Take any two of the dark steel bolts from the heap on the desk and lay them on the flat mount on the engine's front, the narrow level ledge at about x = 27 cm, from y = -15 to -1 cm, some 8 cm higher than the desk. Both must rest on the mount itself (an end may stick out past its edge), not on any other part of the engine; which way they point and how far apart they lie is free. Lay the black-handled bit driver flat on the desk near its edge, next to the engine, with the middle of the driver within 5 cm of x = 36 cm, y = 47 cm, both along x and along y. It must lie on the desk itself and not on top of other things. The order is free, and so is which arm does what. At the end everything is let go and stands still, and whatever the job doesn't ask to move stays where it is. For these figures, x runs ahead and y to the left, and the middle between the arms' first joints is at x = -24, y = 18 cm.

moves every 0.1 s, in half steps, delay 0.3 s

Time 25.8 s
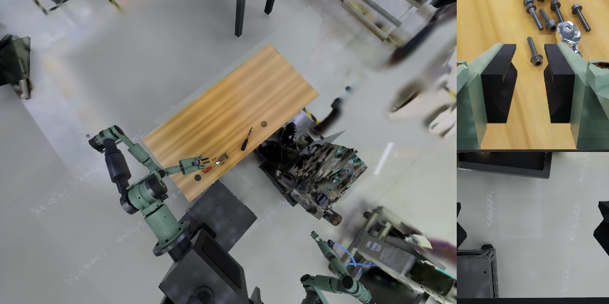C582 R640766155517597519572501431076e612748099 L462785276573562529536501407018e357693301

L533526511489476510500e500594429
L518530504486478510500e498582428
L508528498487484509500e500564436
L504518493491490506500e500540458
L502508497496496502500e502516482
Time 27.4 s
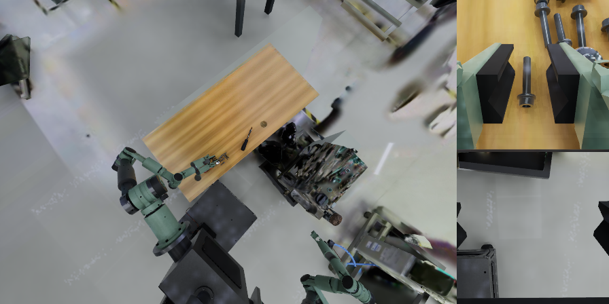C582 R640766155517597519572501431076e612748099 L475794280557571541558500418021e357723279

L500504500
L500504500
L500506500
L500506500
L500504500e493506484
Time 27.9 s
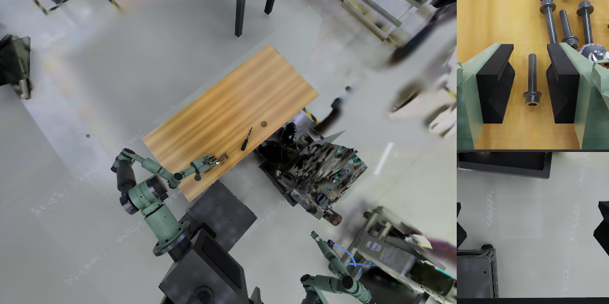C582 R640766155517597519572501431076e612748099 L474794281557571541558500418021e355723277

L500500500
L500500500
hold
hold
L500500500500500500479
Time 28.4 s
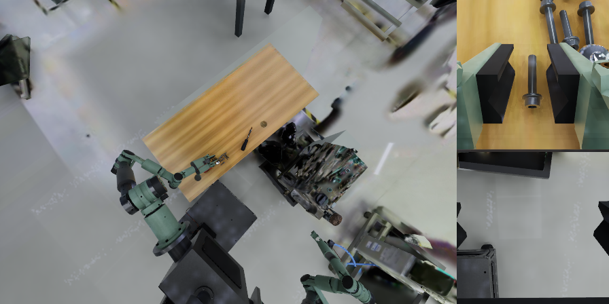C582 R640766155517597519572501431076e612748099 L474795281557571541558500418021e355724275

L500500500500500500479
L500500500500500500487
hold
hold
hold
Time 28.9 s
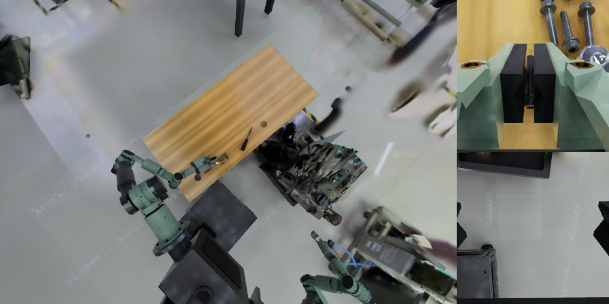C582 R640766155517597519572501431076e612748099 L475795281557571541558500418004e355725275

L522462518508488491496
L542424535515476483496
L549408538517472480496
L549408538517472480496
L529448521510484488496
L512484503e509514482
Le496502491
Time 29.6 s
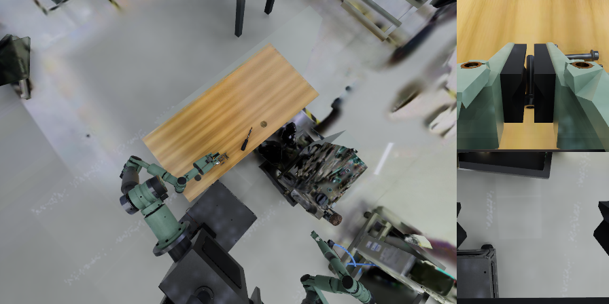C582 R640766155517597519572501431076e612748099 L482781287556560557570502429004e361734268

hold
hold
hold
L508504498497502501496e506502501
L530514490e527516503
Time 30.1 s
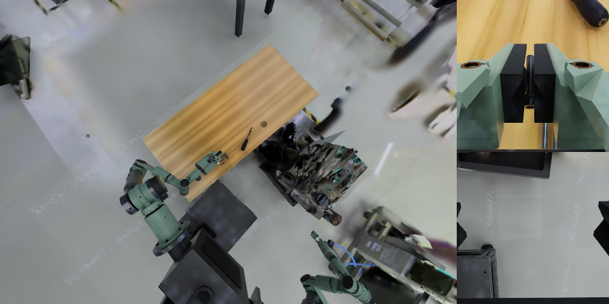C582 R640766155517597519572501431076e612748099 L485776289556556561573501432004e367740264

L562526480494506501496e559532504
L599534466492512502496e589544504
L633534454489516503496e622550505
L660526437489520503496e651548505
L682512421489524503496e673538502
L698494402489528503496e691522500
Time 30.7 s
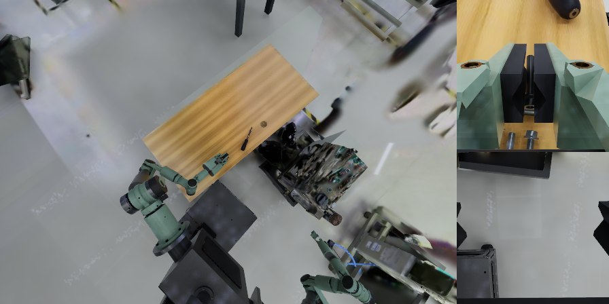C582 R640766155517597519572501431076e612748099 L500783284558560555569499428004e381746264

L708472383492532502496e702502497
L702452367493536503496e706480492
L688434354496540502496e698460485
L668422348501540503496e685442477
L642416348502538504496e670430470
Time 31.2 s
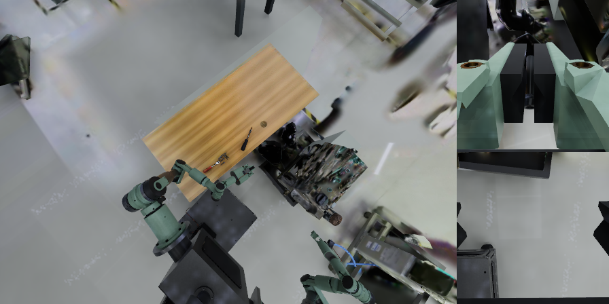C582 R640766155517597519572501431076e612748099 L548783259566567533549494413005e426752264

L615416355504536505496e647424465
L589422369505532503496e619426464
L563434388505526503496e592434466
L541452419505520503496e565448475
L523470453503512502496e536470485
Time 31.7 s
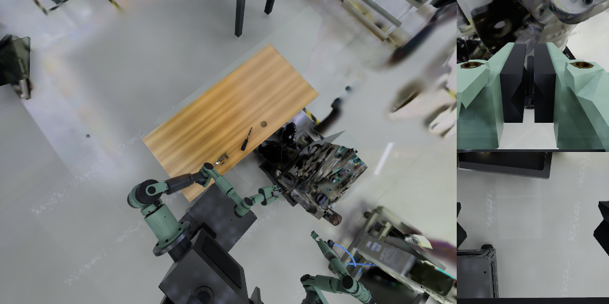C582 R640766155517597519572501431076e612748099 L586765222571570510517497402005e469737258

L508488479e514490492
L501498494
hold
hold
hold
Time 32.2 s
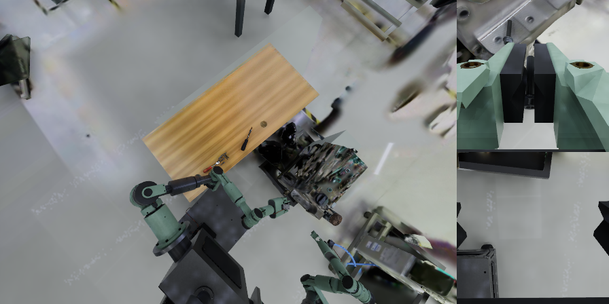C582 R640766155517597519572501431076e612748099 L593757207570571503505500400005e482727252

L507508493e503496502
L526526469500506500496e521476501
L548550450501512503496e539454498
L565564456501510506496e554434494
L578564481e559420489
L587548512502498501496e556416486
L589526539502492497496e548422483
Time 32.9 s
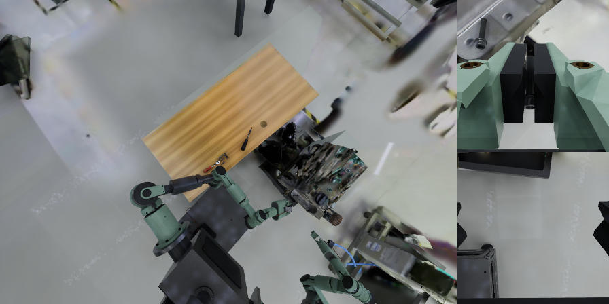C582 R640766155517597519572501431076e612748099 L600765201569573500500500400005e487722252

L581500548500490493496e536436487
L551492535500494493496e521462492
L500500500500500500496
L500500500500500500496
L489514484
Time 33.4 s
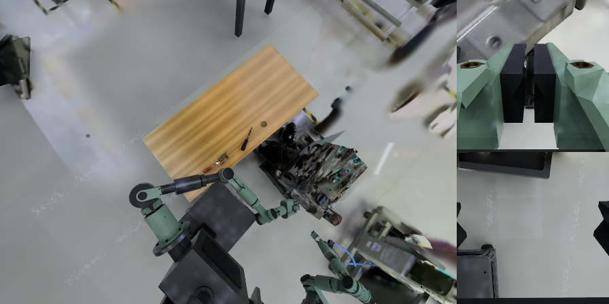C582 R640766155517597519572501431076e612748099 L614774202568573502503499400005e497708250

L495508497
L489504488
L490502494
L497500498e502492504
Le505490503
